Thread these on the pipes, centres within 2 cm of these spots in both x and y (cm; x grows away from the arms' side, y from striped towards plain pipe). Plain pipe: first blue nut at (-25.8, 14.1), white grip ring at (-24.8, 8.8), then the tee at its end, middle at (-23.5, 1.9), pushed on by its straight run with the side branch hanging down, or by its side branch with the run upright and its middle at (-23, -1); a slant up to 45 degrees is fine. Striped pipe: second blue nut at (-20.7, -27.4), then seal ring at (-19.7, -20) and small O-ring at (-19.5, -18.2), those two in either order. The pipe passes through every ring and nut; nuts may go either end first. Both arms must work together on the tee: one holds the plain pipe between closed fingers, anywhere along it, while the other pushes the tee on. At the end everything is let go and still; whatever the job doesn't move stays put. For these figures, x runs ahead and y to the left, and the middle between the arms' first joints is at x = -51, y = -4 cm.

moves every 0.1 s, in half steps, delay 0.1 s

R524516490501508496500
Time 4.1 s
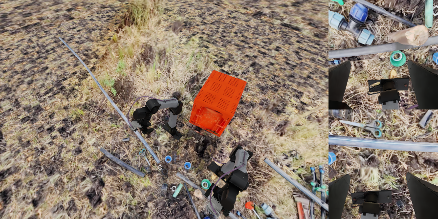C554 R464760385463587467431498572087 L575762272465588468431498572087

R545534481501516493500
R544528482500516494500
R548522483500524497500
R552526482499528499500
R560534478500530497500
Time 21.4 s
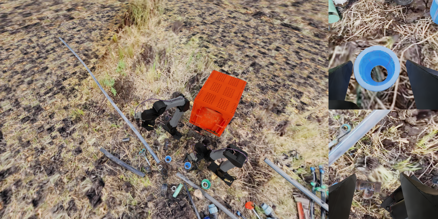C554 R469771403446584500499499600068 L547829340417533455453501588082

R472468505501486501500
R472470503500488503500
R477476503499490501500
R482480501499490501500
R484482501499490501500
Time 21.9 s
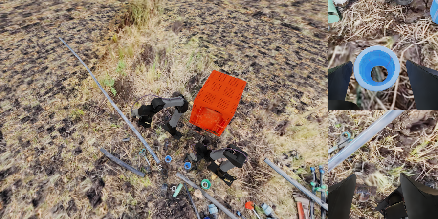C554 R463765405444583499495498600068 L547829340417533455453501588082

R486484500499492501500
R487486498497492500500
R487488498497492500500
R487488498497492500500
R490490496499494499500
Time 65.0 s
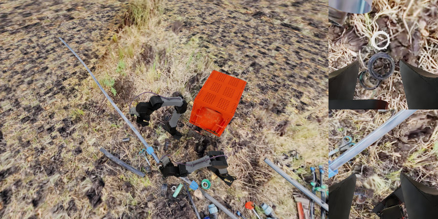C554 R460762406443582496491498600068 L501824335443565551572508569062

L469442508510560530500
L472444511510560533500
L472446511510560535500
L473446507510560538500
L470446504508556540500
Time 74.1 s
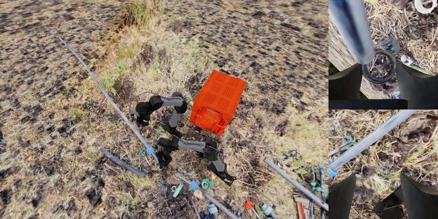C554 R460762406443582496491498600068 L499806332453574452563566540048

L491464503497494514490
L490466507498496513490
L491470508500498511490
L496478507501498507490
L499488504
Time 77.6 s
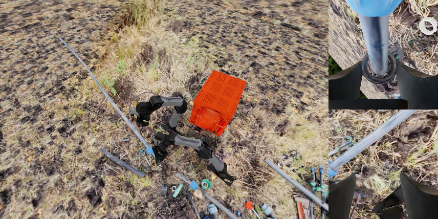C554 R460762406443582496491498600068 L491803343448571453559570539048

L502496479
L502496482
L502496484
L503496486
L503496486
L502496487
L502496490
L503496494
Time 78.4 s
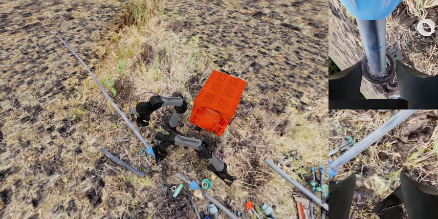C554 R460762406443582496491498600068 L490803342448571452559570540048

L503496497
L503496497
L504492496497498500490
L507488496496496499490
L503486500496496501490
L496484507499496507490
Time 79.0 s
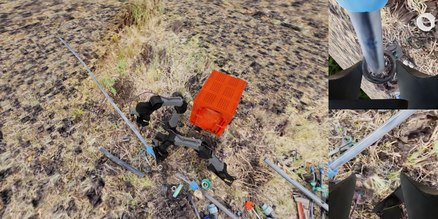C554 R460762406443582496491498600068 L492803341450572451561569539048

L489490514500496506490
L486496520
L477500528500498506490
L473502532501498507490
L479502530501498507490
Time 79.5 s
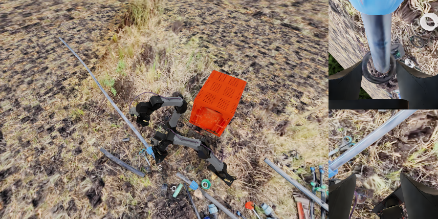C554 R460762406443582496491498600068 L490802341452572449561569539048

L477502534501500507490
L481498535501500507490
L480498537501500507490
L478498538500500508490
L481498535500500508490
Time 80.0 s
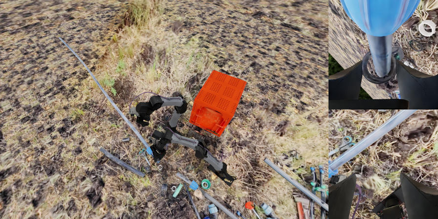C554 R460762406443582496491498600068 L487802344452572449561568540048

L481498535500500508490
L483498534500500508490
L486500528500500508490
L490500524500500508490
L491500520501500507490
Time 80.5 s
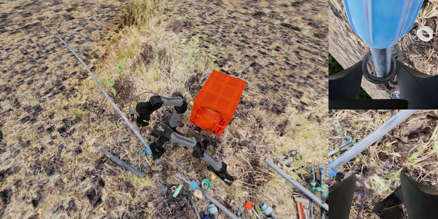C554 R460762406443582496491498600068 L486802347452571449561569540048

L491500520500500506490
L491500520500500506490
L493500518501500507490
L496500516500500506490
L500502508
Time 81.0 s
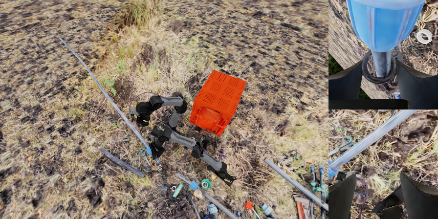C554 R460762406443582496491498600068 L484802349450570450559570540048

hold
hold
hold
hold
hold
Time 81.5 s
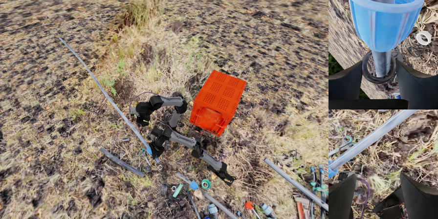C554 R460762406443582496491498600068 L484802349450570449558571540048

hold
hold
hold
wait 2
L500500500500500500523
L501500501500500500523
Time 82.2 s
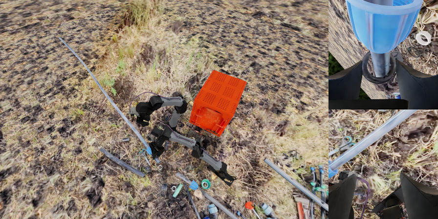C554 R460762406443582496491498600068 L484802349450570449558571540050

L500500500500500500520
hold
hold
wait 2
L513488502504500504500
L524478502508498511500
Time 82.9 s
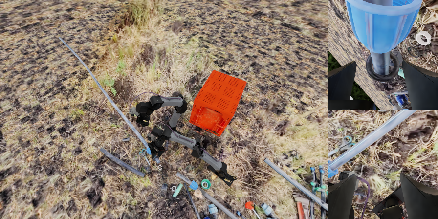C554 R460762406443582496491498600068 L484803350449570449558571540070

L547464493513496518500
L560436486520494528500
L564434471527492536500
L561452460529490538500
L550482451531490534500
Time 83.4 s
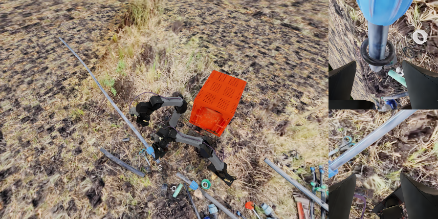C554 R460762406443582496491498600068 L492799348438564455542576550070

L539504445531490531500
L526520444534488529500
L523528446535486527500
L519532459539486526500
L517536466541488527500
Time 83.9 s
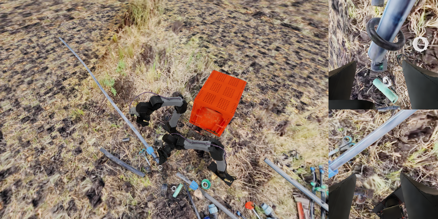C554 R460762406443582496491498600068 L495804340428557461520571567070

L519540473542488529495
L521544476544488527495
L526544480545488529495
L528542480544490530500
L530536479542490531500
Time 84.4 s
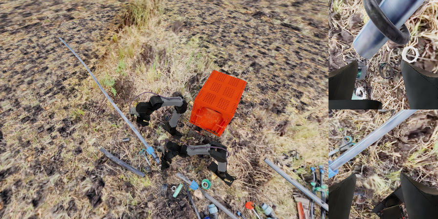C554 R460762406443582496491498600068 L497815336419549468499554584064

L531532478542488531500
L526526472542486529500
L522522468542486529500
L513516462542484529500
L510520459541484524500
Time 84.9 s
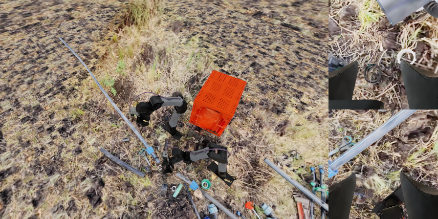C554 R460762406443582496491498600068 L498820331412537470480528594064

L510522470531490514500
L514534477523494506500
L517540480518496502500
L519540479516496502500
L517536478513496502500
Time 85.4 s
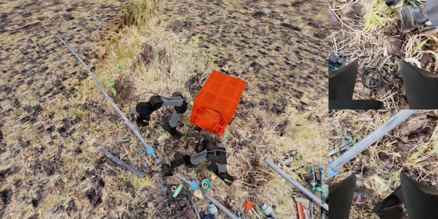C554 R460762406443582496491498600068 L498822327411532468470511595064

L517534480511498500500
L517532480510498499500
L517532480508498500500
L517528483508498500500
L519526485506500497500
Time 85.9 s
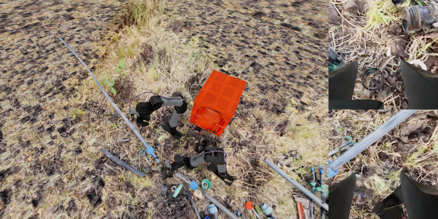C554 R460762406443582496491498600068 L498825325411531467467505594064

L517520489
L516516490
L517516492
L517516492
L513512493
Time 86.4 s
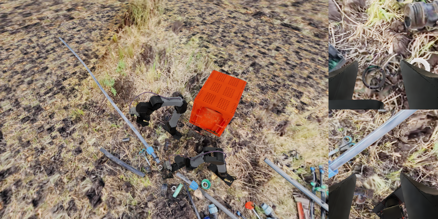C554 R460762406443582496491498600068 L499827324411532467466504594064

L506504497
hold
hold
hold
L500496497
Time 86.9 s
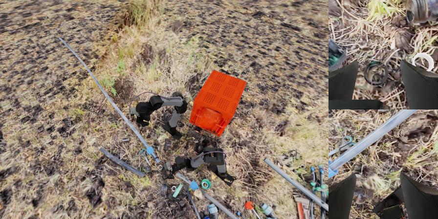C554 R460762406443582496491498600068 L500828323411533468467504594064

L500496497
L500496500
L500496500
L500496500
L500496500
L500496500
L500508500500510503488
L500518500499518504488
L504530499497520500493
L508546503497516491500
L510546504497512491500
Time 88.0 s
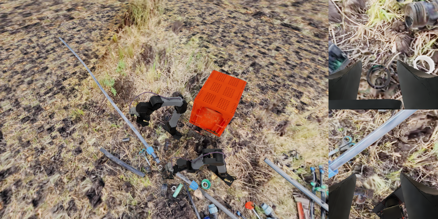C554 R460762406443582496491498600068 L500829322408529474473502596053

L508538503499506493500
L508538500499504493500
L509538497499502493500
L510536496497502494500
L509530497499502493500
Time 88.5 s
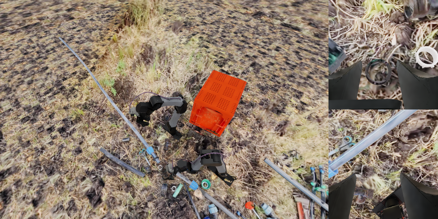C554 R460762406443582496491498600068 L501832322407529476475502597053

L507524499499502493500
L504520499497502494500
L504520499497500494500
L504520499499500493500
L504520499
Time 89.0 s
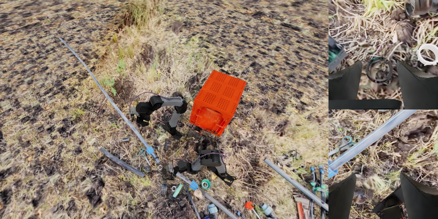C554 R460762406443582496491498600068 L501833322407529476476502597053

L503516500
L501512499
L500506500
L500504500
L500504500
hold
L500504500
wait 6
L500508500
L500514500
L500514500
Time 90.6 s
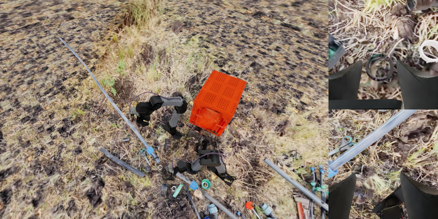C554 R460762406443582496491498600068 L502835322408530476476503597052

L503514500
L506514500
L506514500
L506516500
L506516500
L506516500
L506516500
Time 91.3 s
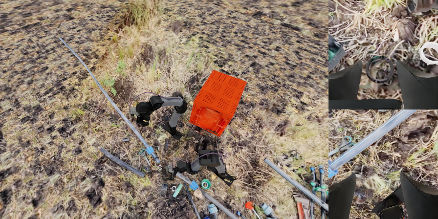C554 R460762406443582496491498600068 L501834322408530476475503597052

L506514500
L506514500
L506516500
L506514500
L506514500
L508508500
L510498496497502494500
L511500497
L511504497
L511508497
L513514496
L514516497
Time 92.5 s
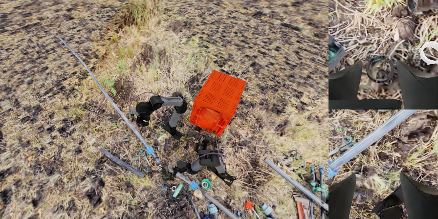C554 R460762406443582496491498600068 L501834322408530476476503597052

L514516497
L514516497
L514516497
L514516497
L516516499
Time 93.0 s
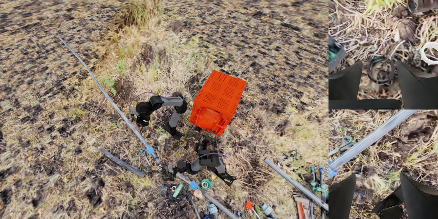C554 R460762406443582496491498600068 L501834322408530476476503597052

L514514500
L511514500
L510512502
L507510501
L507510501
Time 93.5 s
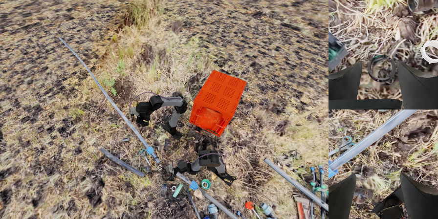C554 R460762406443582496491498600068 L502835321407529476476503597052

L507508501
L507508501
L507510501
L507508501
L507508501
L507508501
L506508500
L507508501
L508508503
L511508506
L511510503
L510508504
L508508503501500496460
L510508504501500496460
L510508499499498496462
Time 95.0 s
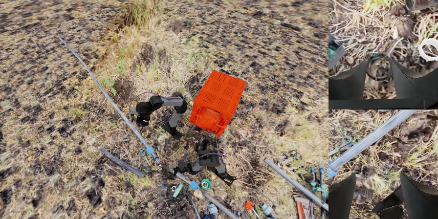C554 R460762406443582496491498600068 L502835322407529478478503597038

L508508500499498496462
L507508499499498496462
L506490503496498493490
L503472506493498490490
L497464511482500484490
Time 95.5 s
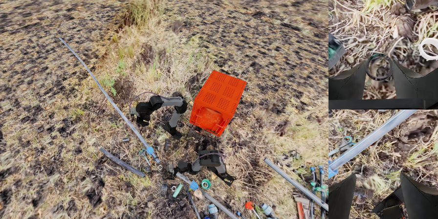C554 R460762406443582496491498600068 L503835322408533478478504597038

L486456517475500486490
L481450527466504486490
L481444535461506486490
L484436541458508488490
L485426545456510490490
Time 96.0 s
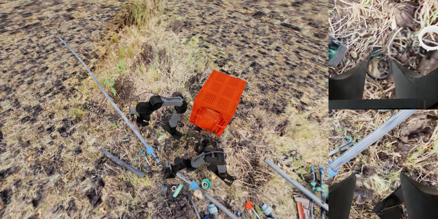C554 R460762406443582496491498600068 L505834325416546471484530594038

L485416542458510491490
L484406538459510495490
L473396529460508500490
L464386524460508502490
L452372519462506507490
